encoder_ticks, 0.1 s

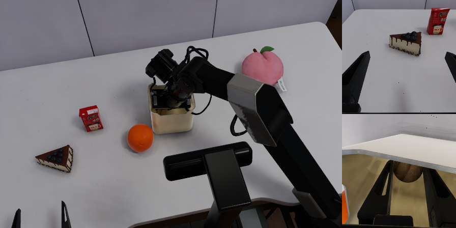R joints 41 139 -122 50 3 44, 382 16 41, 28 27 -92, 1 -96 -28, 30. L joints 0 0 -1 2 1 0, 124 333 108, 100 1 -5, 1 -100 0, 94. Camera -153 92 877, 52 -10 -85, -19 -98 0
2519,3625,663,2612,2083,2547,30,2053,2053,2042,2070,2056,2051,94

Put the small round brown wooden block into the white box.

2521,3623,687,2591,2075,2552,19,2053,2053,2042,2070,2056,2051,94
